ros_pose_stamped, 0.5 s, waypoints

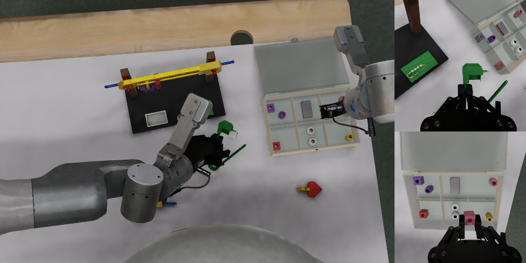R 349 -276 119, 10 7 -99, 4 -100 -6, 15. L 319 -42 97, 43 -54 -73, -54 -80 27, 5. Camera 133 11 1190, 19 -2 -98, -8 -100 0
right_pose: {position: {x: 0.3486, y: -0.2762, z: 0.1190}, orientation: {x: -0.998, y: -0.020, z: -0.050, w: 0.033}}
right_gripper: {position: 0.0154}
left_pose: {position: {x: 0.3186, y: -0.0418, z: 0.0971}, orientation: {x: 0.901, y: -0.225, z: 0.295, w: 0.224}}
left_gripper: {position: 0.0047}

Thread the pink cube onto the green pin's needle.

right_pose: {position: {x: 0.2944, y: -0.2253, z: 0.1398}, orientation: {x: -0.990, y: -0.027, z: -0.039, w: 0.134}}
right_gripper: {position: 0.0000}
left_pose: {position: {x: 0.3011, y: -0.0685, z: 0.0926}, orientation: {x: 0.859, y: -0.262, z: 0.329, w: 0.291}}
left_gripper: {position: 0.0000}
